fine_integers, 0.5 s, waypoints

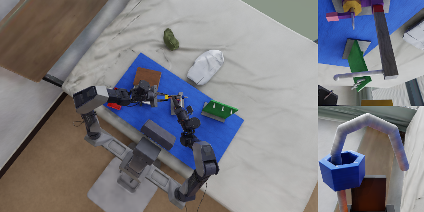R 404 23 313, 53 84 0, 22 -14 -97, 37. L 387 68 303, 54 -69 -49, 82 57 10, 23. Camera 208 -14 1204, 13 9 -99, 55 -83 -1
40418,2255,31340,-15858,2398,-6482,3674,38667,6813,30266,10390,18460,-4757,2335

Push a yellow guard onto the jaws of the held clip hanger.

40296,2346,31182,-15892,2389,-6372,0,39685,5478,30114,10481,18584,-4761,0
